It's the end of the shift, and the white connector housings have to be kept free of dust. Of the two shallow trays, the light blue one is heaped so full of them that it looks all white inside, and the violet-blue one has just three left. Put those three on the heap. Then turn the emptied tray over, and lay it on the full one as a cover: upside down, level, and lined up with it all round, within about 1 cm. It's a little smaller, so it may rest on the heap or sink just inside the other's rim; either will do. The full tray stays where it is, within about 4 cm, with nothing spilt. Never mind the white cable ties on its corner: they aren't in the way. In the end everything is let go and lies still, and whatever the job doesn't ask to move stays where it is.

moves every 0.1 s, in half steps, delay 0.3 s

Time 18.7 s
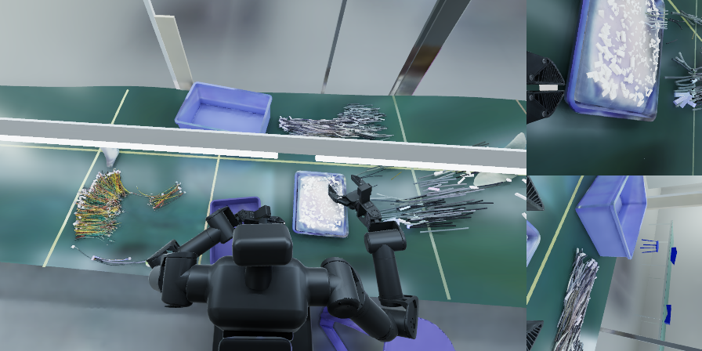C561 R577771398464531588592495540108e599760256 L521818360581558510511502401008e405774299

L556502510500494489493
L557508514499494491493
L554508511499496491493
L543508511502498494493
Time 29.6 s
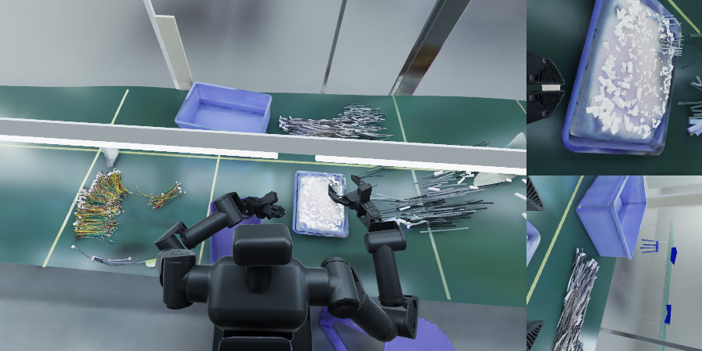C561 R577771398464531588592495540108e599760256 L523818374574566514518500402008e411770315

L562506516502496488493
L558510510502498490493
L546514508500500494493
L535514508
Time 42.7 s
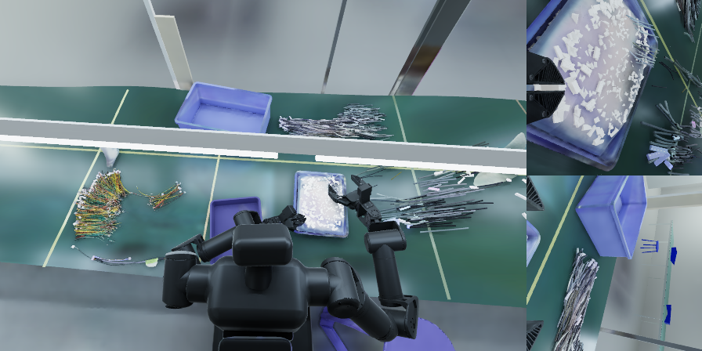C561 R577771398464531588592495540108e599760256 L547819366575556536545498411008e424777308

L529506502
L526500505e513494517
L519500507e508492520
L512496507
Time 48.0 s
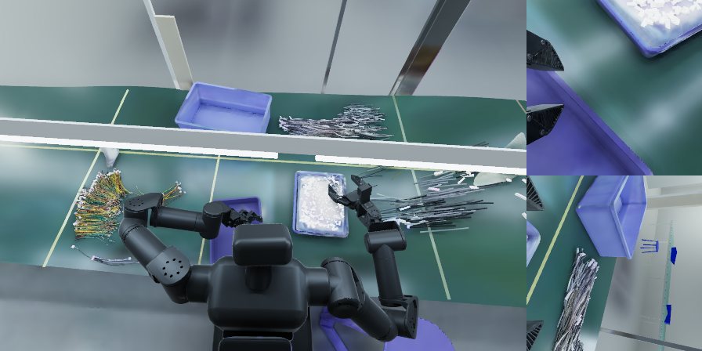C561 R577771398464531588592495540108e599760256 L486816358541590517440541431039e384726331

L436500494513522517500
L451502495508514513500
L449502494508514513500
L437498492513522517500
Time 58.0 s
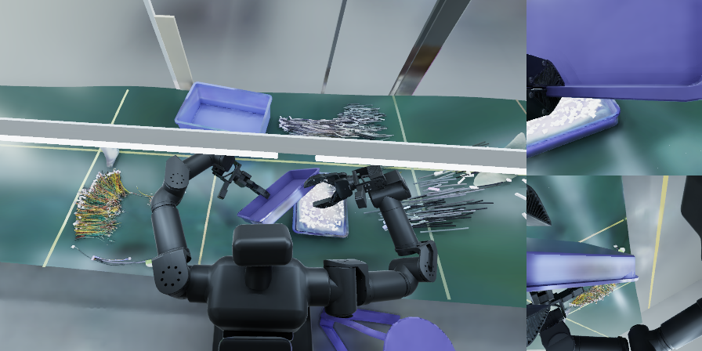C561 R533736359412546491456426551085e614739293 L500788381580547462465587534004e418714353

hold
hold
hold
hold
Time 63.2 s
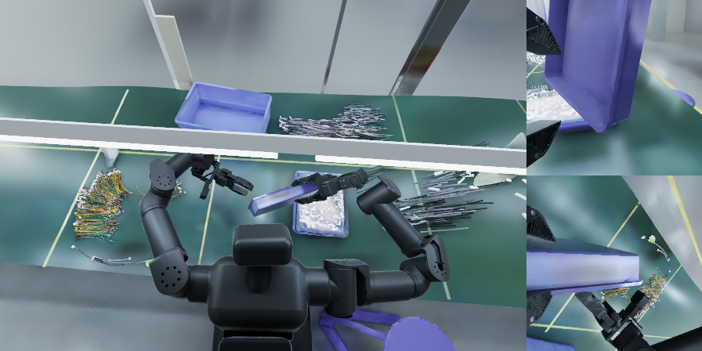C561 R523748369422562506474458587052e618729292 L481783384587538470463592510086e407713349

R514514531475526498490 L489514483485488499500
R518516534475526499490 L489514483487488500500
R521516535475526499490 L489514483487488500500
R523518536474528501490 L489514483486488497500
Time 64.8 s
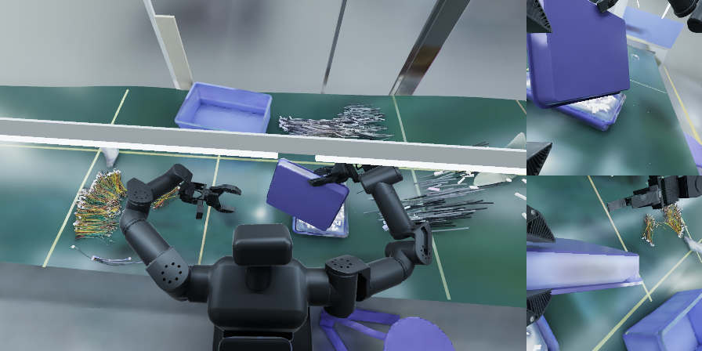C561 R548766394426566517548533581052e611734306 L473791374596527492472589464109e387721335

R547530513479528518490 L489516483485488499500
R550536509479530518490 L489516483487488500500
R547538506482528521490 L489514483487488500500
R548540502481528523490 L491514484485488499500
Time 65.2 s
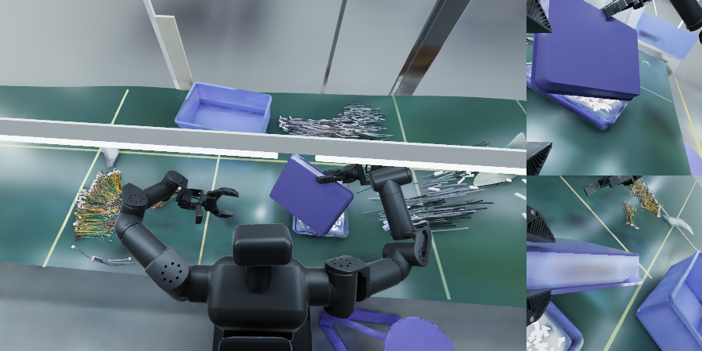C561 R558772398424560523559550564052e610737305 L471793372597526498476585454109e383722331

R549542501481528523490e502512482 L491516484485488499500
R547542500483530524490e504512478 L491514484487490500500
R552546497484530522490 L492512487490490498500
R548548492487528525490 L496508492494494500500
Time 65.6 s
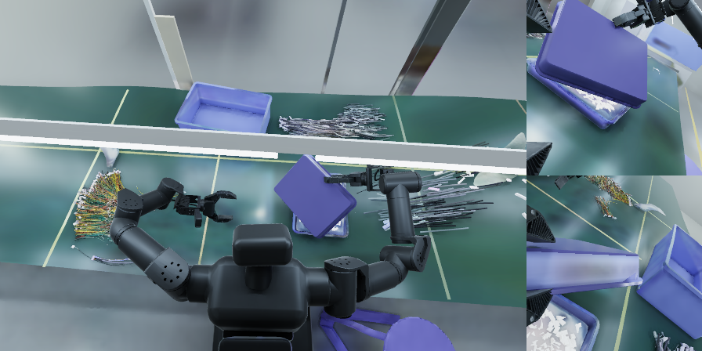C561 R568779399421552532561566544052e609742302 L469795370597526504481581444109e380722328

R543550488488528528490 L498506493
R543554486488530528490
R543552488489530526490
R540554485491530526490e493526466
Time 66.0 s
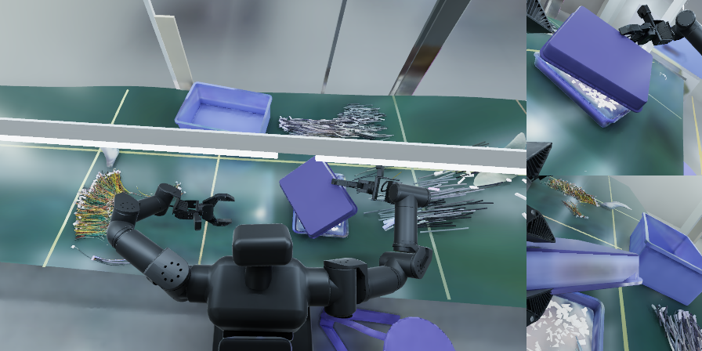C561 R578787399421542544556579525052e609746297 L467797368596526507484578440109e378722325

R536552483492530527490e492526463
R534560476491528524490
R526550480496524522490
R518538485498518516490
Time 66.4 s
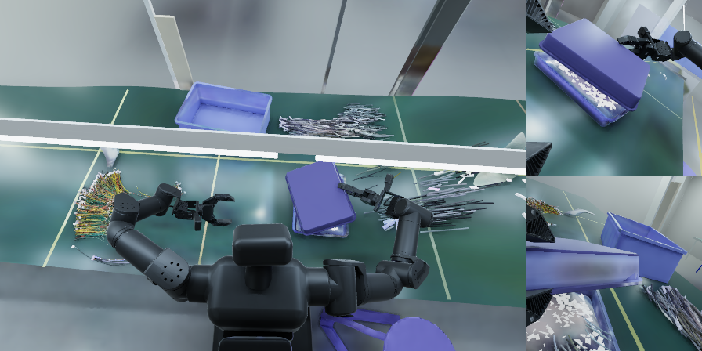C561 R586797397425531559545589510052e607752291 L467797368596526507484578440109e378722325

R513528488499516515490
R512522490499514515490
R510524489498512512490
R507516492498510510490
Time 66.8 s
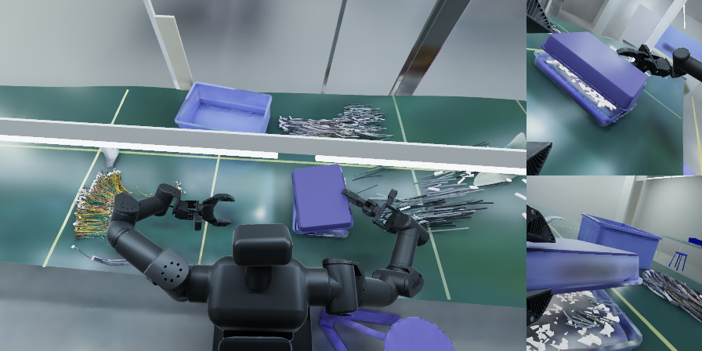C561 R591805394431524569535594503052e604757285 L467797368596526507484578440109e378722325

R506514494499508508490
R504510495500506506490
R501508496500506506490
R504510495500506506490
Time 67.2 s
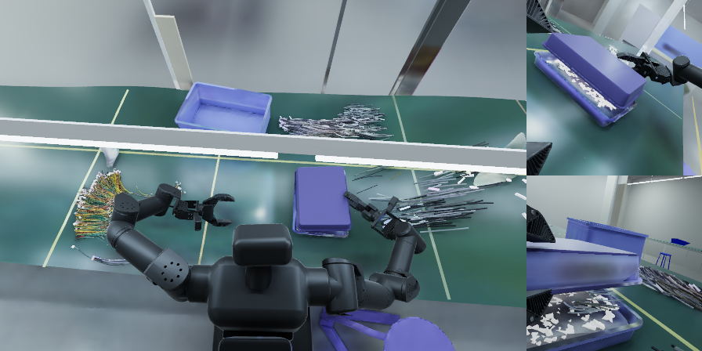C561 R593809392435521573529596499052e602760283 L467797368596526507484578440109e378722325

R506512494499506508490
R504508495500504506490
hold
hold
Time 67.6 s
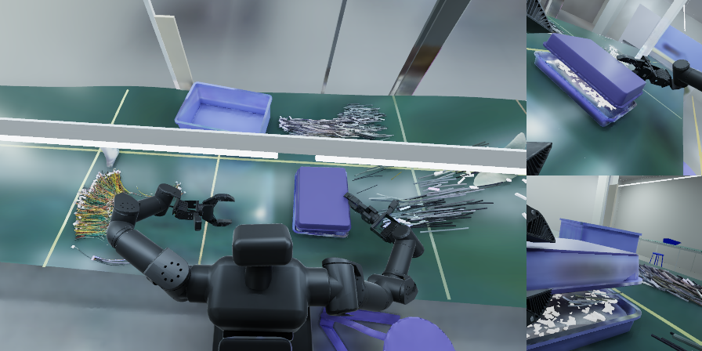C561 R595811392437519576526597497052e601761282 L467797368596526507484578440109e378722325

R496498499
R496498499
hold
hold
hold
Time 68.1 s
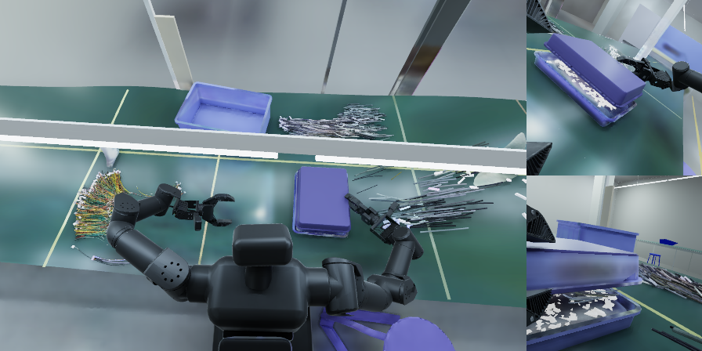C561 R595812391438518576525597497052e601761282 L467797368596526507484578440109e378722325

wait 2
R495504502499500496490
R493510502501500492490
R496508501500500494490
R496512499498500493490
R496514501498500493490
R494518500498500493490
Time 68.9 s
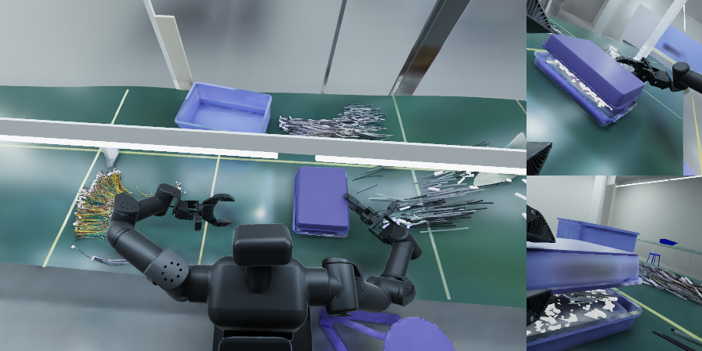C561 R593812392438519576528596498052e600762281 L467797368596526507484578440109e378722325

R496512501
R498510499
R500510500
R500508500
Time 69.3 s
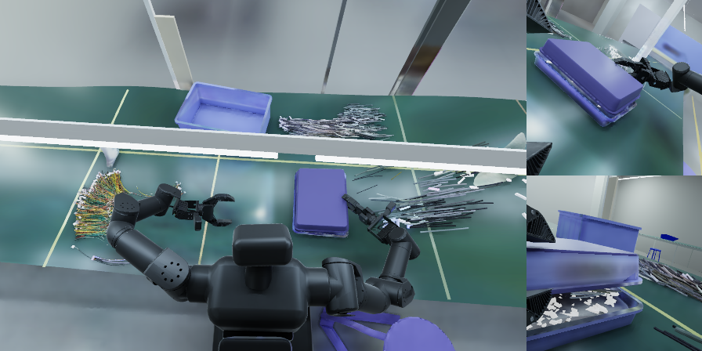C561 R592814392439522576531595497052e599763280 L467797368596526507484578440109e378722325

hold
hold
hold
hold
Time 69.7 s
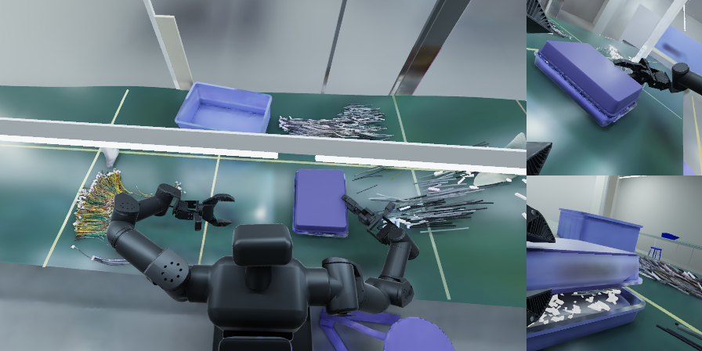C561 R592816392439523576532595497052e599763280 L467797368596526507484578440109e378722325

hold
hold
R503500499
R504502499499500497490
R504502499499500497514
R503500499501500498509
R502498501501500498507
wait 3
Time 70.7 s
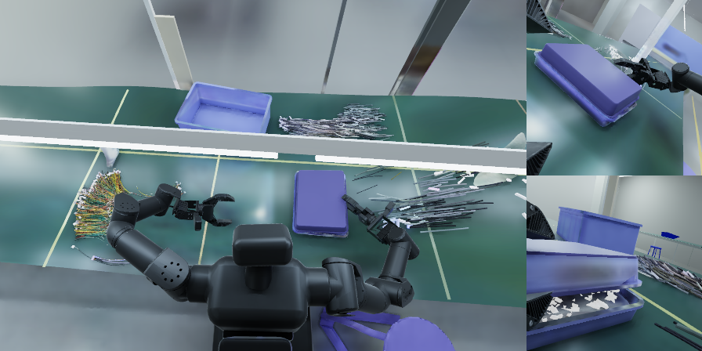C561 R593815392440523576532595497059e599763280 L467797368596526507484578440109e378722325

hold
R510502497
R516500497
R529498498
R537496498
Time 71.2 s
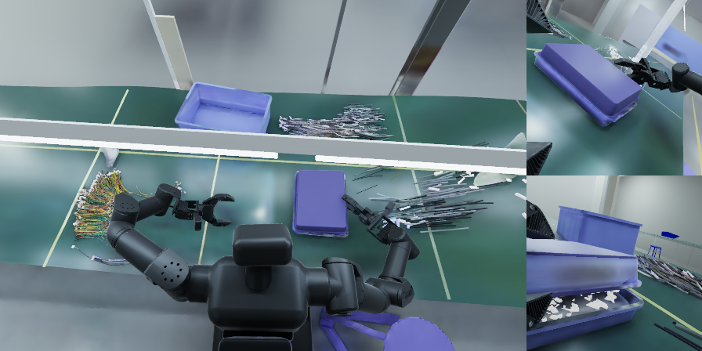C561 R593816392440524576533594497059e600762280 L467797368596526507484578440109e378722325

R537474503499496497500
R531456507499494496500
R527432514501490492500
R521426514499488491500
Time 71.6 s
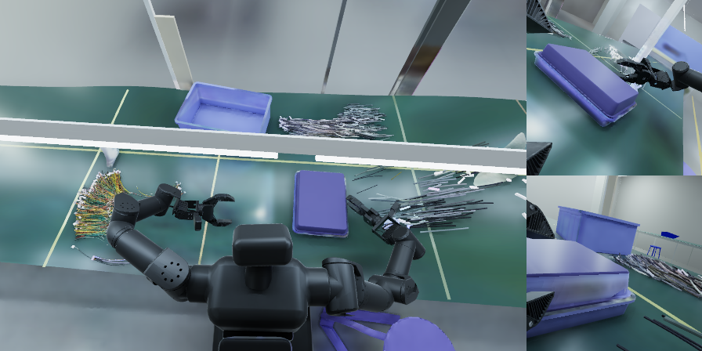C561 R600814391439524575533594496059e603758282 L467797368596526507484578440109e378722325

R516434514501490492500
R511452510502494494500
R502478505
R501492504
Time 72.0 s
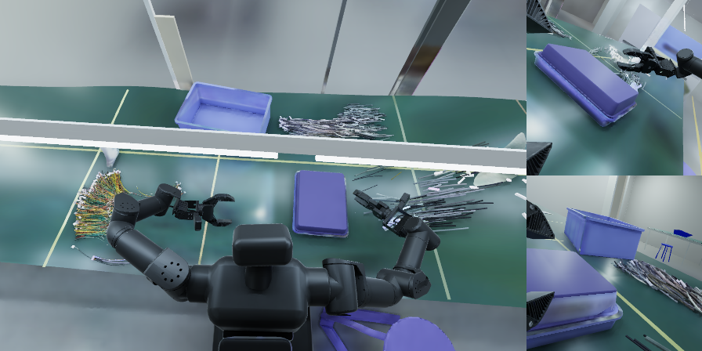C561 R605800393435528571539592499059e608752286 L467797368596526507484578440109e378722325

hold
hold
hold
hold
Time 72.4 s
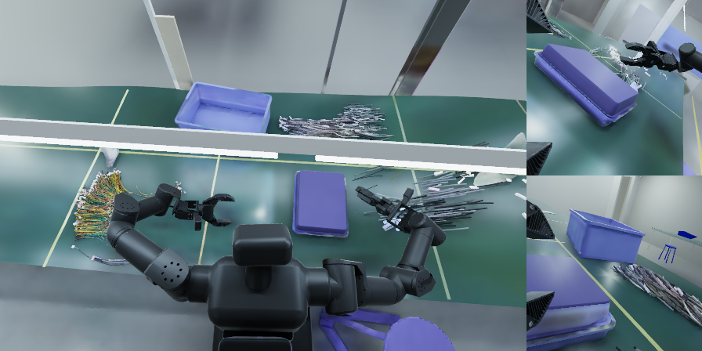C561 R605798394435528570540592500059e609750287 L467797368596526507484578440109e378722325

hold
hold
hold
hold
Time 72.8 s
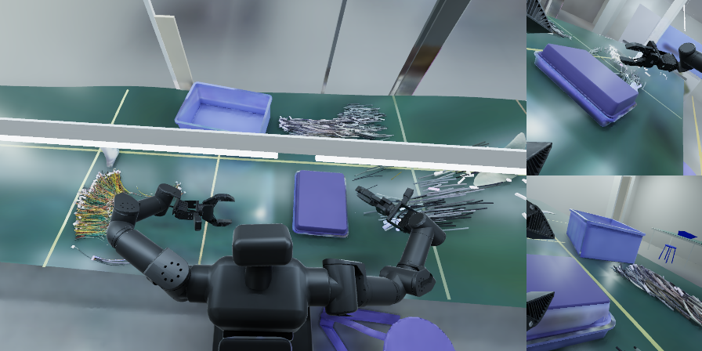C561 R605798394435528570540592500059e609750287 L467797368596526507484578440109e378722325

hold
hold
hold
hold
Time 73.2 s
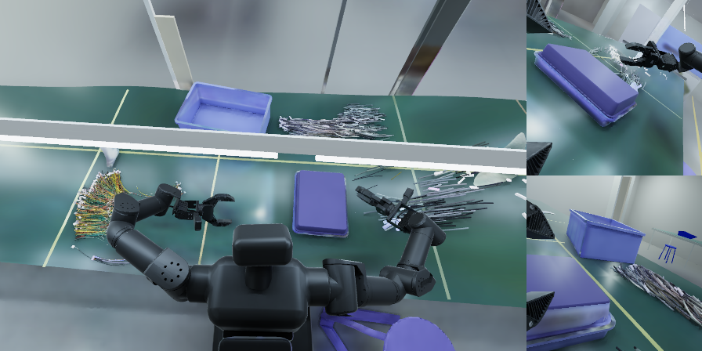C561 R605798394435528570540592500059e609750287 L467797368596526507484578440109e378722325

hold
hold
hold
hold
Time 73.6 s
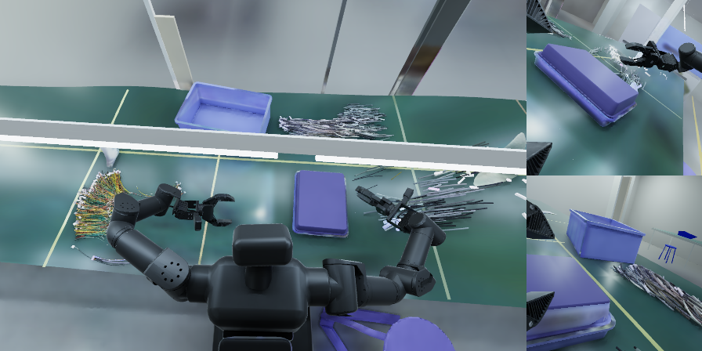C561 R605798394435528570540592500059e609750287 L467797368596526507484578440109e378722325

done
